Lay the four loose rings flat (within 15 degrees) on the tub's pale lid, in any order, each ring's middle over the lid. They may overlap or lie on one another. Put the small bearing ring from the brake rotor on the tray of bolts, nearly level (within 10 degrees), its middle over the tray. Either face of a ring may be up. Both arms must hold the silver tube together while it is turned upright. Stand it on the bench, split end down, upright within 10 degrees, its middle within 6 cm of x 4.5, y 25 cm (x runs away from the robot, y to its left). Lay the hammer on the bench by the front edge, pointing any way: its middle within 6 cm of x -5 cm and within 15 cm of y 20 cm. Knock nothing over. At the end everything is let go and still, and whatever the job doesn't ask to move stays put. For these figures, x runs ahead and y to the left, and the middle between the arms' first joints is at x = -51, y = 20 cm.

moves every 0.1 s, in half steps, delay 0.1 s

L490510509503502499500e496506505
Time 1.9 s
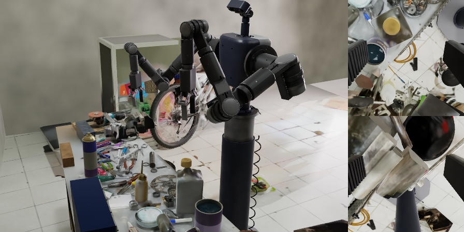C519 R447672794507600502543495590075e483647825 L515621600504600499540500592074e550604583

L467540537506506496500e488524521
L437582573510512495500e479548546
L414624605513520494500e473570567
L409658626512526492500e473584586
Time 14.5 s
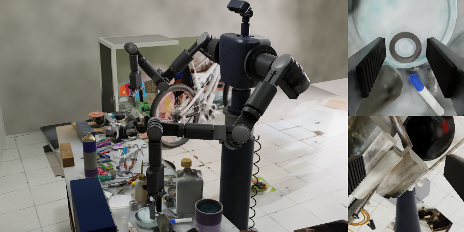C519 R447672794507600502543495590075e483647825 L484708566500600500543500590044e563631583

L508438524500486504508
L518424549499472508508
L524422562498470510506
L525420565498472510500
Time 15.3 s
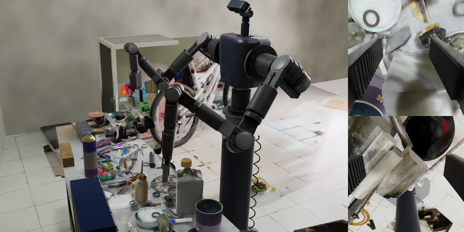C519 R447672794507600502543495590075e483647825 L493676585491600496505505600050e566638586

L518424562498472510500
L513432556498472512500
L506462534499486508500
L497488514
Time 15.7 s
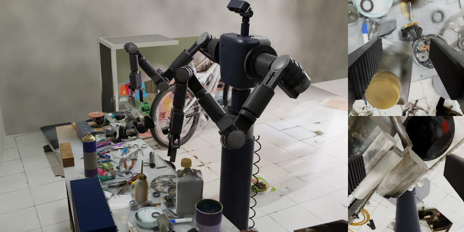C519 R447672794507600502543495590075e483647825 L497662597486599492484505599050e560640593

hold
hold
L492514505502494501500e502506507
L475550516501482503500e507526522
L460594528503468503500e515548540
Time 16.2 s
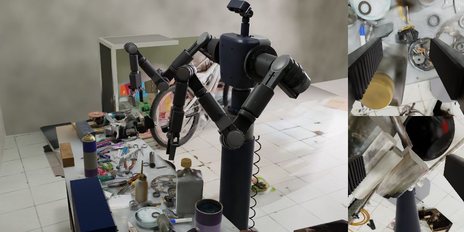C519 R447672794507600502543495590075e483647825 L495663598484598492479505598050e560642596

L452632542502458505500e526566557
L454652549499454508500e533574567
L463652553497460509500e538572571
L475638555497468508500e539562568
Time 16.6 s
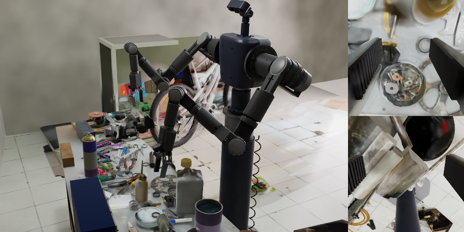C519 R447672794507600502543495590075e483647825 L484689605480597486449502586050e565653606

L486610550497476508500e532546557
L494568534498486506500e523530536
L503528516e510510514
L502508505
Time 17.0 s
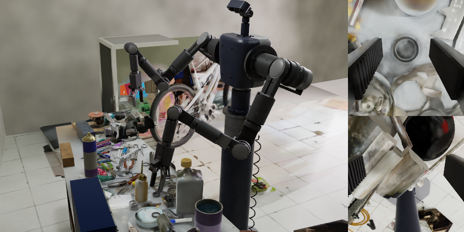C519 R447672794507600502543495590075e483647825 L481708613477595481436500577050e571662616

hold
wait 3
L498512499
L499524497501502498500
L501526498
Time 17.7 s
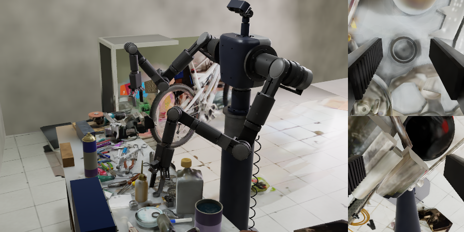C519 R447672794507600502543495590075e483647825 L480711613477595481436500577050e572663617

L501522498
L502514501500500500495
L500506500500500500495
L501500498500500500492
